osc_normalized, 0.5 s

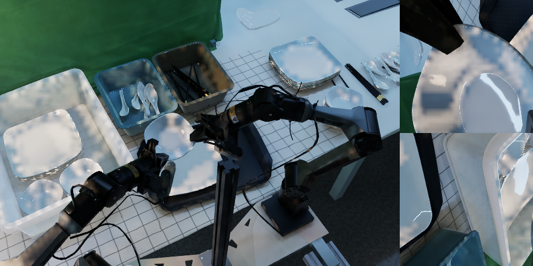R 155 -50 310, 38 67 -64, 14 65 75, 3. L 134 50 299, 41 -74 -53, -32 42 -85, 4. Camera -410 213 1142, 55 -27 -79, -44 -90 0

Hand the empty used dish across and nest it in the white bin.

[0.002, 0.002, 0.000, 0.002, -0.005, -0.008, 0.40, 0.001, 0.006, -0.015, 0.014, -0.001, 0.003, 1.00]
